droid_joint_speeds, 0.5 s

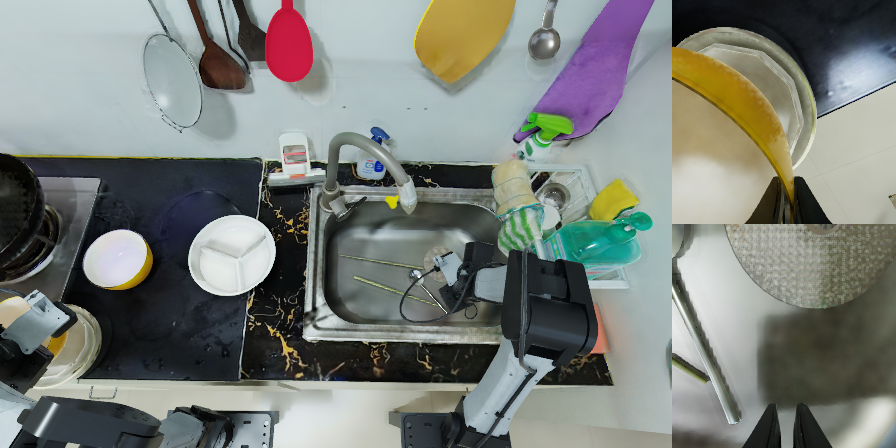R joints -12 122 44 0 4 -40, 313 -310 59, 20 -12 -97, 43 -88 19, 10. L joints 70 88 77 -71 6 100, 122 502 335, 15 10 -98, -50 -85 -16, 7. Camera 63 14 1003, 43 -1 -90, 1 -100 1

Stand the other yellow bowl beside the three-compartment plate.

[0.01, -0.09, -0.04, 0.00, -0.51, -0.29, 0.76, -0.42, -0.78, -0.58, -0.13, -0.03, 0.21, 1.00]
